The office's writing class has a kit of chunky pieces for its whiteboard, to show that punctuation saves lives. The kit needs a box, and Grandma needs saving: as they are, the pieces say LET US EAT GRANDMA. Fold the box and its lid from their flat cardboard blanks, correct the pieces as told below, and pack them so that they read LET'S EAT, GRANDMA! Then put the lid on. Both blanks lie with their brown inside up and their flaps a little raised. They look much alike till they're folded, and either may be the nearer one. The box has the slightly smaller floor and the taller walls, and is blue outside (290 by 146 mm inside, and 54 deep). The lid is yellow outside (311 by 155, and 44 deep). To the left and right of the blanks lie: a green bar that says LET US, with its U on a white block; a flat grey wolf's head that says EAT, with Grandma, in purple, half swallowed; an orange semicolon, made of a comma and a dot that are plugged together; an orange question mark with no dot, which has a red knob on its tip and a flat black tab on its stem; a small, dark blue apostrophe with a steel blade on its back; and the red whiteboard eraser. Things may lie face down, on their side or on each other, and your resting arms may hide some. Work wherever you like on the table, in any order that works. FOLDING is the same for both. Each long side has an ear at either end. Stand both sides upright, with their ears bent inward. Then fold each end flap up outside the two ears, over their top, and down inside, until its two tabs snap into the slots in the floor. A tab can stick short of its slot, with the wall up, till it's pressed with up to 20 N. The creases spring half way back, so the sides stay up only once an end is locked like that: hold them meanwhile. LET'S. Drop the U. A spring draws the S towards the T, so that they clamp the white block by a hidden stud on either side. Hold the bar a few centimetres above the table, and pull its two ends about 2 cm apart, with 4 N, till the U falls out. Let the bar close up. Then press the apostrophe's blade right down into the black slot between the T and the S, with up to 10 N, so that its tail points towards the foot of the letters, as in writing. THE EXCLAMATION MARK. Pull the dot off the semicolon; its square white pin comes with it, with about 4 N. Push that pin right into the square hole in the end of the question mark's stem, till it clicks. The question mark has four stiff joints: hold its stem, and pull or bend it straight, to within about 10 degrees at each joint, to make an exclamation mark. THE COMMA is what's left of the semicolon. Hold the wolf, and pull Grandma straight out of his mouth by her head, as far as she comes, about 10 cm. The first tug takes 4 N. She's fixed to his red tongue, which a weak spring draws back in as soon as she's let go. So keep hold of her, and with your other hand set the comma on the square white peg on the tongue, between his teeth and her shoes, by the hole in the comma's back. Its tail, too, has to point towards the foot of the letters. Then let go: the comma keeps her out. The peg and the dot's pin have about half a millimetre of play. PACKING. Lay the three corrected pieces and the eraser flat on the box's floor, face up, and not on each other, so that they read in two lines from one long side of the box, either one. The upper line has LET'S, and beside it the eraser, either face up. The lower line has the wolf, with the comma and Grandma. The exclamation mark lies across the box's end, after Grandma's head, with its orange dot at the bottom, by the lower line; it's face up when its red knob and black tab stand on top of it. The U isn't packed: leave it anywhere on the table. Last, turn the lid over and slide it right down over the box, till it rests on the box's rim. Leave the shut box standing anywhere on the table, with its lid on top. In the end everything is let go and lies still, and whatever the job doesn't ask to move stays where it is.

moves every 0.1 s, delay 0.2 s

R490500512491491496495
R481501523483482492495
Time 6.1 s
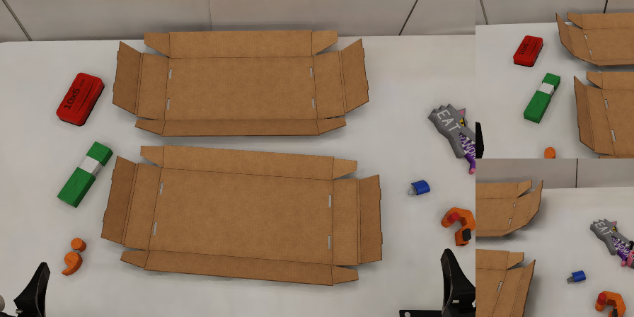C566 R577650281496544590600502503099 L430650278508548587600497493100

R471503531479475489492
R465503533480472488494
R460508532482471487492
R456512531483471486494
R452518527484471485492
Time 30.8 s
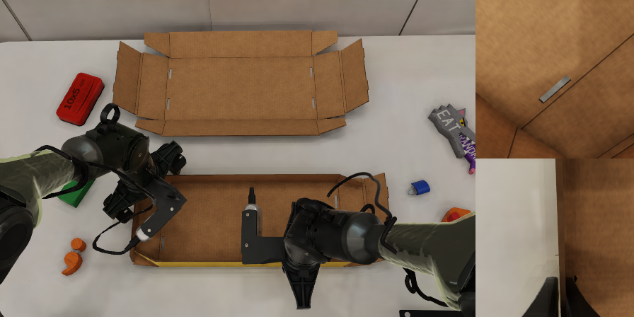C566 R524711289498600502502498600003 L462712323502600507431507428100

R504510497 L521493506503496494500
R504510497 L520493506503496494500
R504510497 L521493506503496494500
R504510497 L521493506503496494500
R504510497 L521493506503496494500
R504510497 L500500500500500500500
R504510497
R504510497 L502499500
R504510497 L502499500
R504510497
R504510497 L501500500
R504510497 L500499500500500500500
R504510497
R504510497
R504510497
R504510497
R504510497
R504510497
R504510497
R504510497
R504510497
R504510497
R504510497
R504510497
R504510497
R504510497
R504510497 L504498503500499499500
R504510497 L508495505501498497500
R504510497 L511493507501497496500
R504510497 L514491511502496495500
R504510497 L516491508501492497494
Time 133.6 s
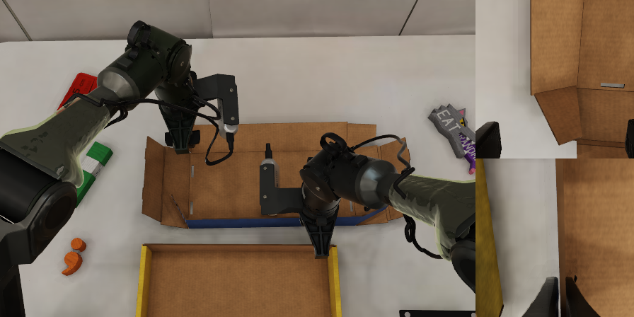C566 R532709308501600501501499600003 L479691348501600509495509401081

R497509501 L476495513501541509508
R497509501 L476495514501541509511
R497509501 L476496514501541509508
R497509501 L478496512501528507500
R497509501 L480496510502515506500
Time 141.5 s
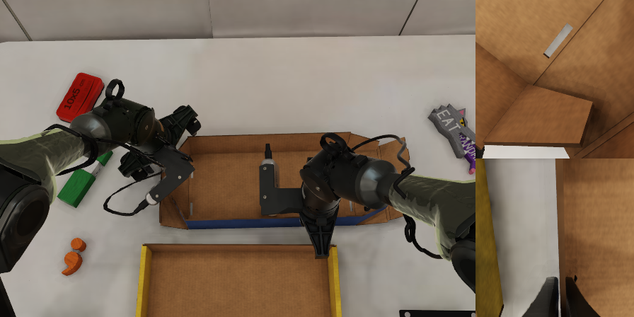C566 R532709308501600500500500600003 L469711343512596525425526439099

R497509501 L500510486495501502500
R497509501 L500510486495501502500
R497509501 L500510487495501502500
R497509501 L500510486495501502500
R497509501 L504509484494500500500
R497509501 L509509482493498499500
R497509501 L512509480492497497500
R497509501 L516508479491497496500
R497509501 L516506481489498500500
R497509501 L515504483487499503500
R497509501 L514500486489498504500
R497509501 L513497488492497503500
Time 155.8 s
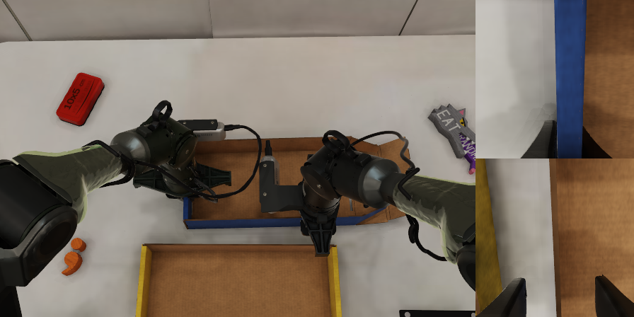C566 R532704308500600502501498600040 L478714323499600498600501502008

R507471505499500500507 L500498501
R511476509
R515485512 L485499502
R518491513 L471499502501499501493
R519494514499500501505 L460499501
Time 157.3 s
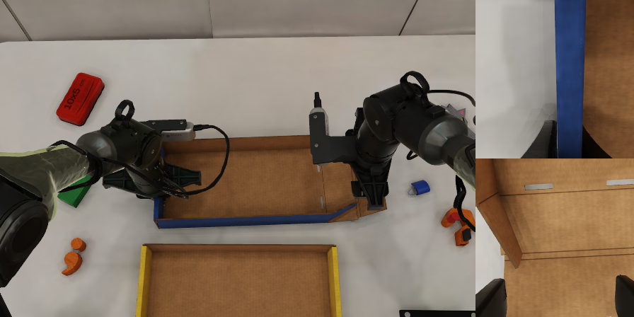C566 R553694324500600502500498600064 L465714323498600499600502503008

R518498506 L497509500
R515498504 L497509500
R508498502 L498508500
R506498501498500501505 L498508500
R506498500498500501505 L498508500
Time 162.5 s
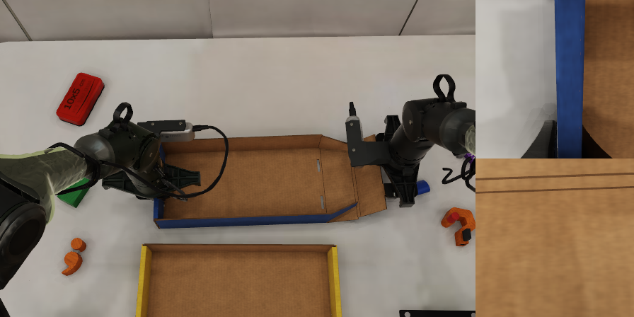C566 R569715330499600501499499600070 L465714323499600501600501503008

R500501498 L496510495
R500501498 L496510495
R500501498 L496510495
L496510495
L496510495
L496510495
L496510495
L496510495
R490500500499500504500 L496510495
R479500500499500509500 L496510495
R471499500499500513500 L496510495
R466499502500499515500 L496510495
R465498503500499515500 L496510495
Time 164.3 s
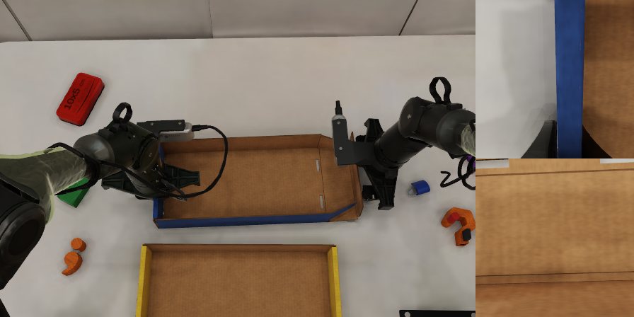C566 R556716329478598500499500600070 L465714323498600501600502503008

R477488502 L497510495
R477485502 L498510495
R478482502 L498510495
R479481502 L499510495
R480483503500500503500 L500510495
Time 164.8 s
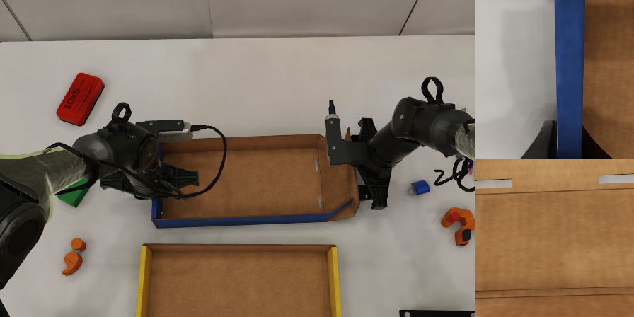C566 R553714329478598500499500600070 L464714323498600501600502503008

R482486502500500503500 L500510494
R482487502500500504500 L501510494
R482488502501500504500 L501510494
R482488502501500504500 L501510494
R482488502501500504500 L501509494
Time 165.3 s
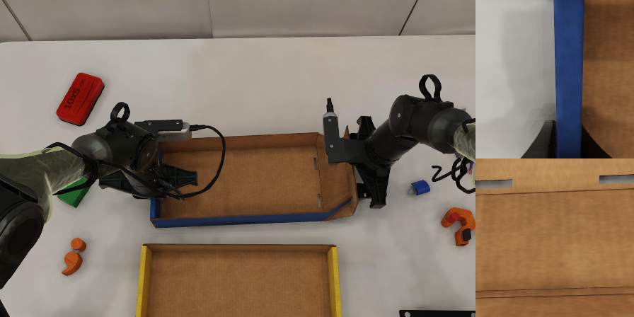C566 R553714329479598499499500600070 L463714323498600501600502503008

R482488502501500504500 L501510494
R482488502501500504500 L501510494
R482488502501500504500 L501510494
R482488502501500504500 L501510494
R482488502501500504500 L501510494
R482488502501500504500 L501510494
R482488502501500504500 L501510494
R500500500500500500500 L501510494
L501510494
R498499500 L501510494
R498498500 L501510494
R498499500 L501510494
R499499500 L501510494
R500500500 L501510494
L501510494
L501510494
L501510494
L501510494
L501510494
L501510494
L501510494
L501509494
L501510494
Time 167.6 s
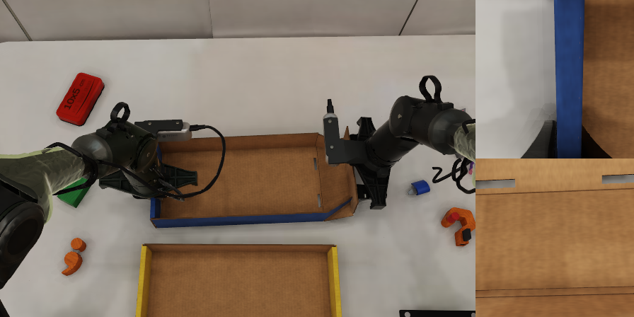C566 R553714329479598499499501600070 L463714323498600501600502503008

L501510494
L501510494
L501510494
L501510494
L501510494
R495495502 L501510494
R491491504501499501500 L501510494
R487488505501499502500 L501510494
R483485506501499503500 L501510494
R480483506501499499500 L501510494
R477482505501499495500 L501510494
R473481503502500491500 L502510494
R470481501502500490500 L503510493
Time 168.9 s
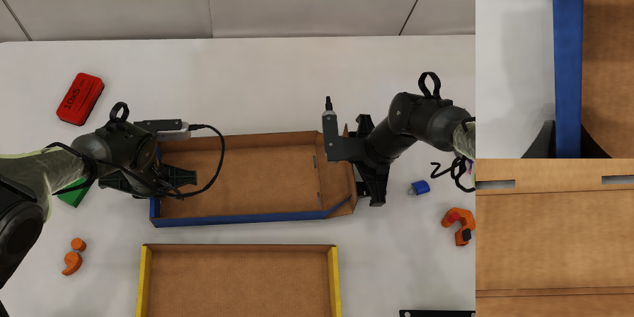C566 R552712330482598499498501600070 L463714324498600501600502504008

R472483500502500494500 L504510493498502501493
R470485500502500495500 L505510493
R467486501502500496500 L506510493
R465487501502500496500 L507510493
R470490502502499498500 L507510493
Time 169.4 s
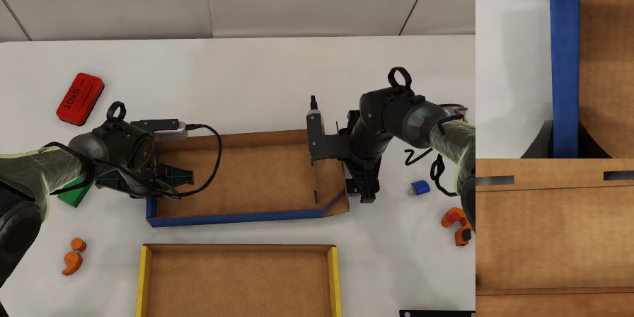C566 R547708329497600499498501600070 L462714324497600501600503504008

R485495502 L507509493
R492498502 L507509493
R492498503 L507509493
R491498503 L507510493
R493498503 L507510493
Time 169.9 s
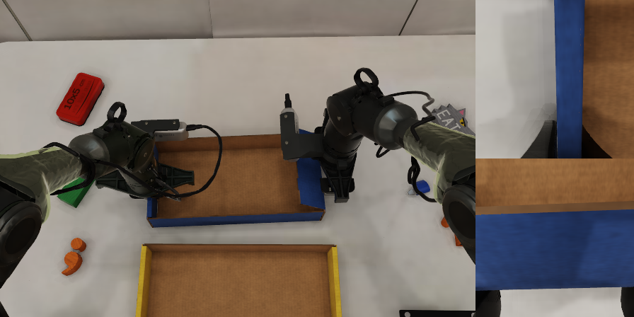C566 R540706329498600499499501600070 L462714324497600502600503503008

R494498503 L507509493
R494498503 L507509493
R494499503 L507509493
R494499503 L507510493
R494498503 L507510493
R494498503 L507509493
R494498502 L507509493
R494499503 L507509493
R494499503 L507510493
R494498502 L507509493
R494498503 L507509493
R494499502 L507509493
R497495504497498499500 L506509493
R499492505492498499500 L507510493
R501490507489497499500 L507510493
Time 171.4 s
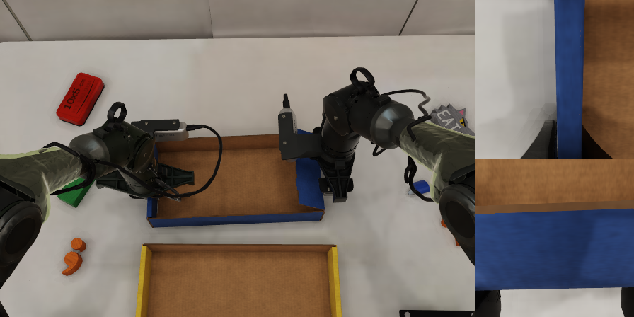C566 R540706329500600498499502600070 L462714324497600502600503503008

R504489508487496500500 L507509493
R502490505488501500500 L507510493
R498491502490507500500 L506509493
R496492501493511501500 L506509493
R495493501495514502500 L507510493
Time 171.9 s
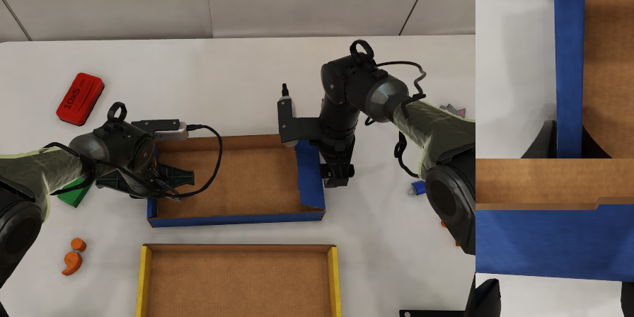C566 R540703331499598481502519598070 L462714324497600502600503503008

R493496502496519501500 L507510493
R491499503497523500500 L506509493
R489501504498525499500 L506509493
R489502504499526499500 L506510493
R492502504500519500500 L506510493
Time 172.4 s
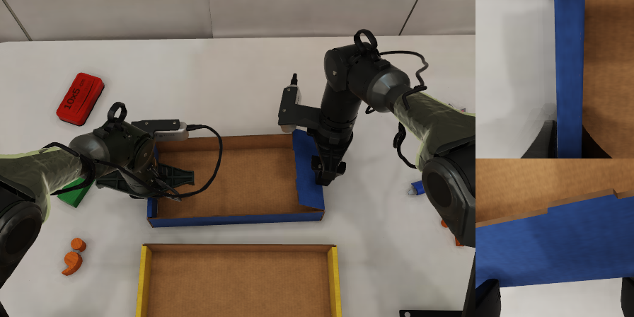C566 R537702331493597477529524593070 L462714324497600502600503503008

R495502504501510500500 L507509493
R498502503501504500500 L507509493
R499502503 L506510493
R499502503 L506509493
R499502503 L506510493
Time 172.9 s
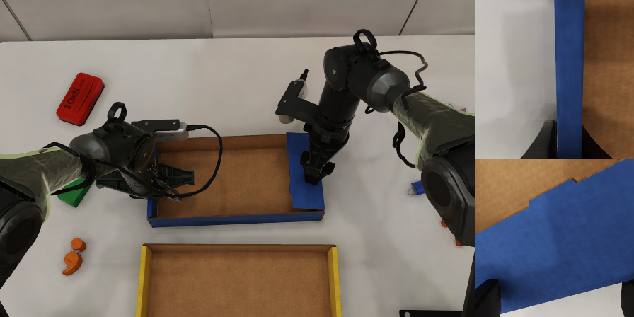C566 R536702331491597477541525588070 L462714324497600502600503503008

R499502503 L506510493
R500502503 L506509493
R500502503 L506509493
R500502502 L506510493
R500502502 L506510493
R500501502 L506509493
R500501502 L506509493
R500501502 L506510493
R500501502 L507509493
R500501502 L506509493
R500501502 L506510493
R500501502 L506509493
L506509493
L506510493
L506510493
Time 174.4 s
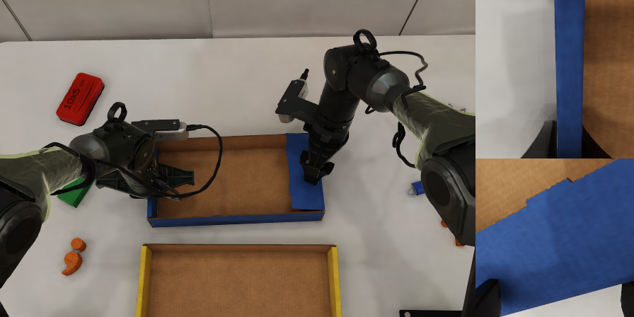C566 R536703332490597478542524588070 L462714324497600502600503503008

L506509493
L506509493
R499503499504504498496 L506510493
R498507497506510497500 L506510493
R498510495508517495493 L506509493
R499511493508521494494 L507509493
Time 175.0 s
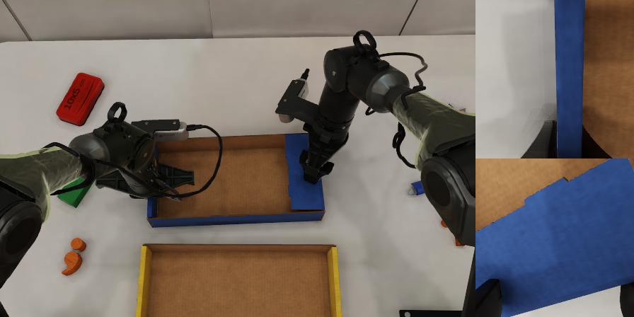C566 R535704332490598483548520585066 L462714324497600502600503503008

R500512492507524494492 L506509493
R501513490507525494495 L506510493
R502511490504527494491 L506510493
R503508491502529495493 L506509493
R504505491500531496489 L506509493
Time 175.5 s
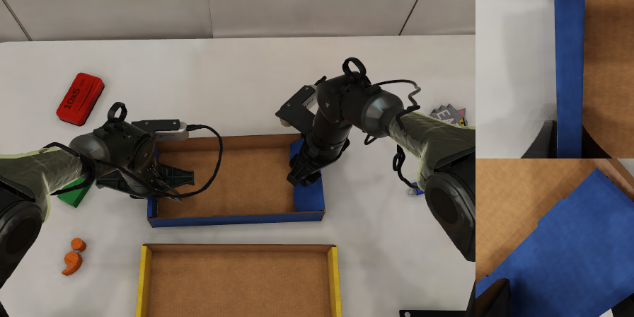C566 R534709331494600496576507564053 L462714324497600502600503503008

R504504491500532496492 L506509493
R504503492500532496489 L506510493
R504503492500532496493 L506510493
R505504491500532496490 L506509493
R504504490500532496492 L506509493
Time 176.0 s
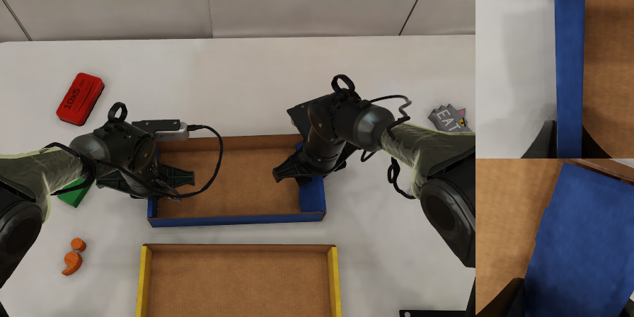C566 R533712330497600500597503524036 L462714324497600502600503503008

R504502492499521496495 L506510493
R504500493499510497500 L506509493
R504500493498502498500 L505509493
R505500493 L505510493
R505500493 L505510493
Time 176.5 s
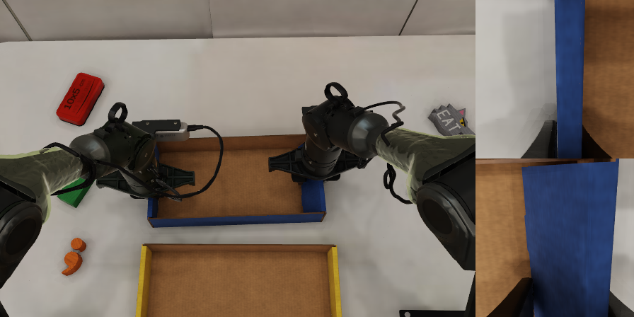C566 R533713329500600501600500501031 L462714324497600502600503503008

R505500493 L506509493
R504500493 L505509493
R505500493 L505509493
R504500494 L506510493
R504500494 L505510493
R504500494 L505510493
R504500494 L505509493
R504500494 L506509493
R504500494 L506510493
R503500495 L505510493
R502499497 L505509493
R502499498 L505509493
R502498498 L505510493
R502499498 L505510493497500500493
R502499498 L505509493497500500493
R502499498 L505510493
R502499498 L505510493497499500493
R502498498 L505509493497499500493
R502499498 L505509493497499500493
R502499499 L505510493497499500493
L504510493497499500493
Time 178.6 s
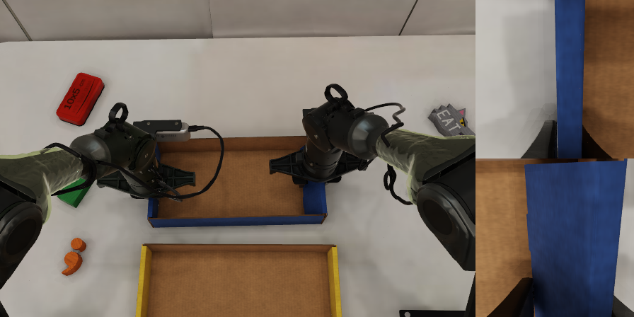C566 R534713328500600500600500501030 L462714324497600502600503501008

L504509493497499500493
L504509493497499500493
L504510493497499500493
L504510493497499500493
R502499499500501499490 L504509493497499500493
R504499499500501499490 L504509493497499500493
R503500499501502500484 L504509494497499500493
R502500500501502501488 L504510493497498500493
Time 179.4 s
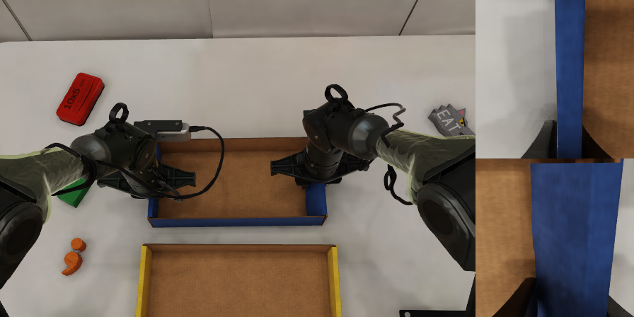C566 R535713327502600499600498502022 L463714324497600502600503500008

R501500500501502502483 L504510493497498500493
R501501500501501502487 L503509493497497500493
R499501500502500502493 L503509493497497500493
R498501501502500501493 L503510493497497500493
R497500502501499501493 L503510493497497500493
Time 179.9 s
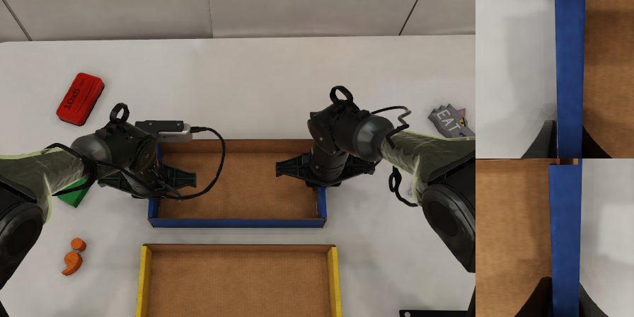C566 R537713326502600499600498498008 L463714324497600502600503499008

R497500503 L502509494497496500493
R497500503 L502509494497496500493
R497500503 L502510493497496500493
R497500503 L502510493497496500493
R497500503 L502509493497496500493
R498500503 L502509493497496500493
R498500503 L502510493497496500493
R498500502 L502510493497496500493
R498500502 L502509493497496500493
R498500502 L502510493497496500493
R498500502 L502509493497496500493
R498500502 L503509494497496500493
R498500502 L502510493497496500493
R499500502 L502509493497496500493
R499500502 L502509494497496500493
R499500501 L502509493497496500493
R499500501 L502510493497496500493
R499499501 L502506495497496500493
R499498501 L501503496497496500493
R500498498 L501501495497496500493
R502497496 L502498494497496500493
R503497494 L503499492497496500493
R504498491 L504499490497496500493
R504499490 L505499488497496500493
R503499492 L504499490497496500493
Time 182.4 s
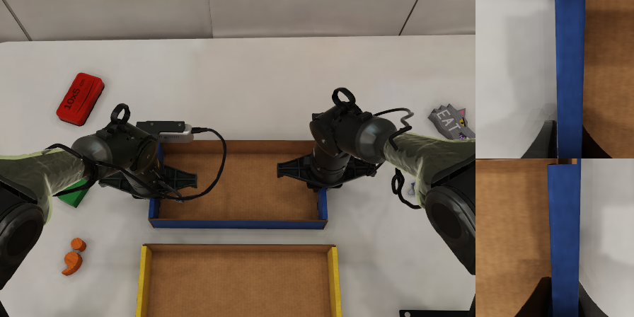C566 R538713325502600499600498497008 L464714323497600502600503498008

R503500493 L503500491497496500493
R502501493 L503501491498496500493
R502501494 L503501492498496500493
R502500495 L502500492497496500493
R501500496 L501500493497496500493
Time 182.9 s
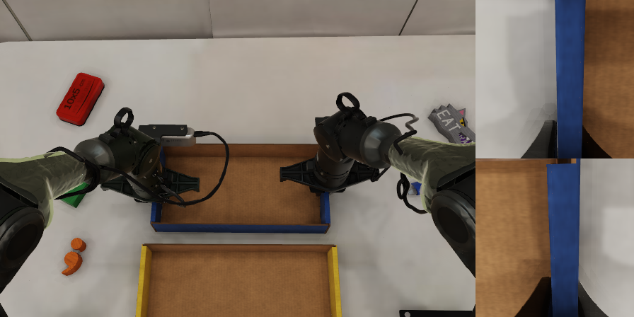C566 R538713323502600499600498497008 L464714321497600502600503498008

R501500496 L501500493497496500493
R501500496 L501500494498496500493
R501500496 L501500494497496500493
R501500496 L501500494497496500493
R501500496 L501500494497496500493
R501500497 L501500495498496500493
R500500498 L501500495498496500493
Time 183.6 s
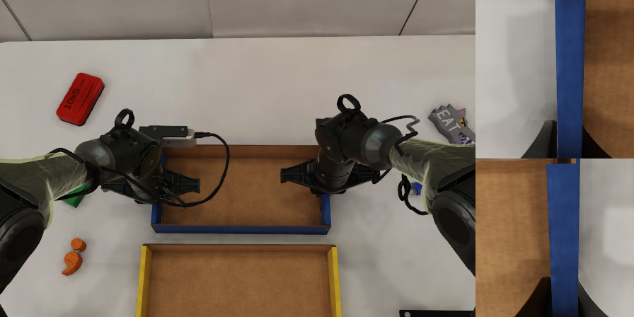C566 R539713323501600500600499497008 L465714321497600502600503498008

L501500495498495500493
L501500494497495500493
L500500494497496500493
L500500495497496500493
L501500495498496500493
L501500495498496500493
L501500495498495500493
R500500499500499500523 L500500496497495500523
R500500500500499500523 L500500497497496500523
R500500501500501500516 L500500499498496500516
R503500504501505501500 L500499501498497500500
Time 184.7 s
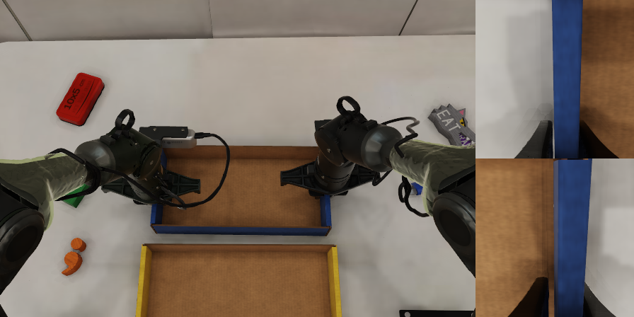C566 R538713321502600499600498504029 L465714321497600501600503499028

R503485504501507501500 L500483501499497500500
R504470505501507501500 L500468501
R503458505501508500500 L501455501
R503453505500508500500 L501449502
R502467504500509501500 L500463501
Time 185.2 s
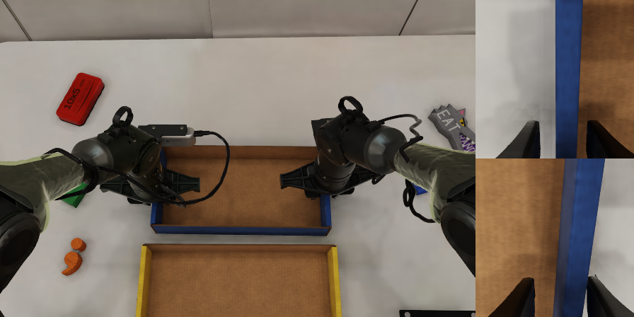C566 R538705321502600500600498507030 L465706321497600500600503500029

R502482504499509501500 L500479500
R501493504499509501500 L500490499
R501496505500508501500 L500493500
R500497505500508502500 L500493501
R500497505500508502500 L501493501
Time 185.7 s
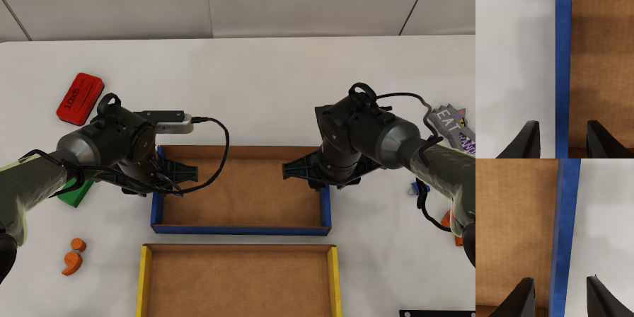C566 R539699321503600500600497507030 L465701321497600500600503500029

R500497506500509502500 L501493501
R501497506500509501500 L501493501
R501497506500509501500 L501493501
R501497506500509501500 L501493501
R500497505500509502500 L501494501
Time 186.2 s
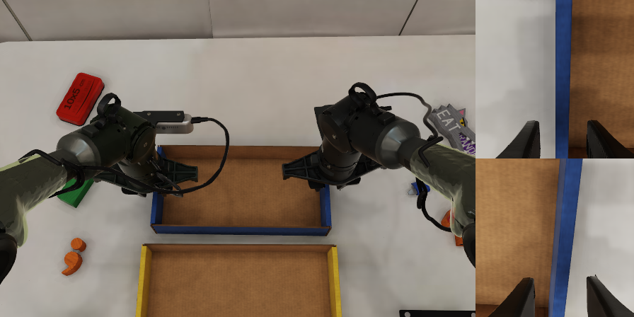C566 R539699321503600500600497507030 L465700321497600500600503500029

R500497505500509502500 L500496501
R501498504500508501500 L500498500
R501498504500508501500
R501498504500507501500
R501498504500507501500
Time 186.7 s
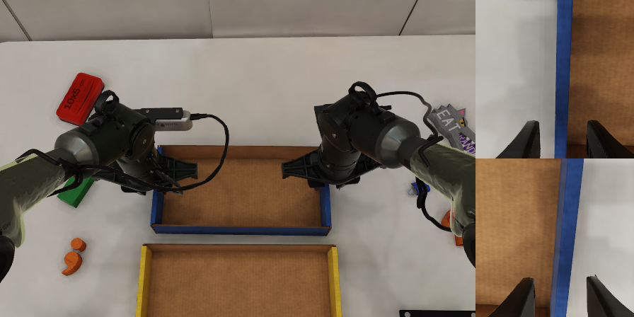C566 R538698322502600500600498506030 L465699321497600500600503502029

R501498504500507501500
R501499504500507501500
R501499504500507501500
R501499504500507501500
R501498504500507501500
R501499504500507501500
R501499503500506501500
R501499503500505501500
R501499503500505501500
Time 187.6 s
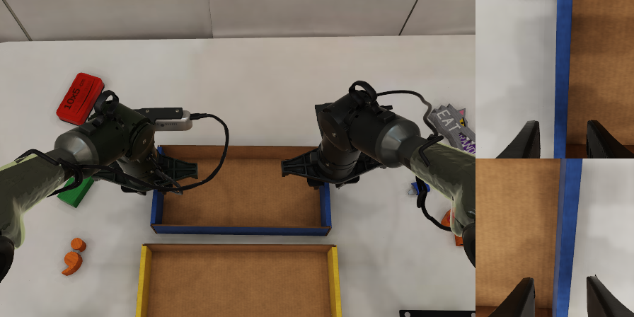C566 R538698322502600500600498505030 L465699321497600500600503502029

R501500503500505501500
R501499503500505501500
R502499503500505501500
R498499490501505500500 L504498486501500501506
R493498478502505499500 L508497472503500502506
R491498468503506498500 L511496460504501503500
R494499477503505498500 L507499470503501503500
R496500478504505498508 L505501471505501502506
R497500474504504499508 L504502468506502502506
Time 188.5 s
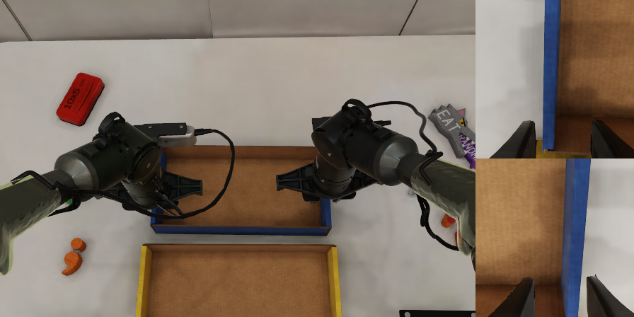C566 R535697313504600501600496502030 L468697310495600502600505503034

R497500468505504499505 L503503460507502502500
R498500477504504499500 L502503472505502501500
R500501477505504500505 L499504472505502500506
R501502473505504500500 L497504468506502499506
R503503467506504500500 L495505460507502499500
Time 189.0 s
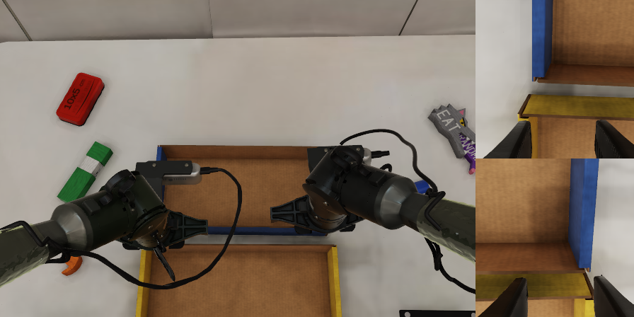C566 R534697302506600506600494501040 L469697297493599508600506503042

R502502477505504500500 L495505472506502499500
R506503476505504501500 L492508475506503498505
R509505471506503502500 L490511473507504496505
R510506467506503502500 L488513471507504496500
R514510468507503504508 L490518478504503497500
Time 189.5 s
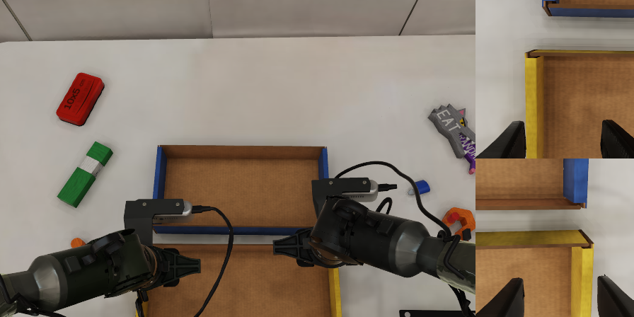C566 R536698287507599513600493500042 L465699282497599517600503501049

R515512472507503505508 L494521486502502498500
R513511479506503505500 L497518491
R509514486504503503500 L499521495
R506516491502503502500 L498523497
R504517493501503502500 L499523498
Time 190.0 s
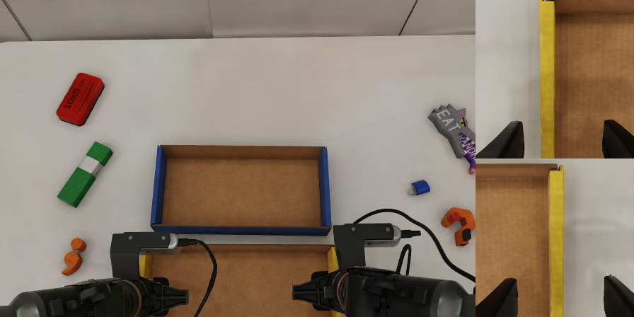C566 R541701277503598520600497500049 L463705277500598520600500501049

R503513496 L499517499
R503512498 L499510499
R503512500 L498506498500503502500
R503513500 L497505498500502502500
R502513500 L496504498500502502500
